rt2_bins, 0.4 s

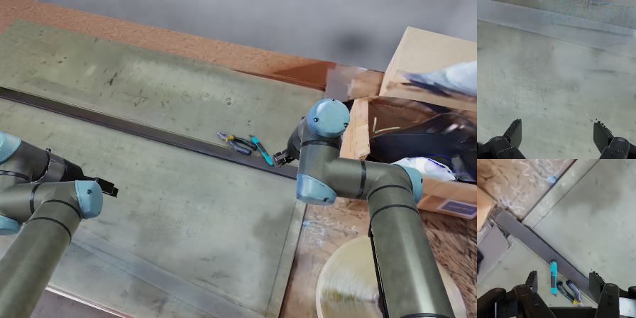R 611 -16 243, 27 18 -95, -69 72 -6, 63. L 381 455 193, 26 -27 -93, -6 95 -30, 81. Camera 91 -27 1024, 51 16 -84, 30 -95 0

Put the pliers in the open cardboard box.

0 178 196 87 123 137 169 71 160 45 158 97 122 144 20
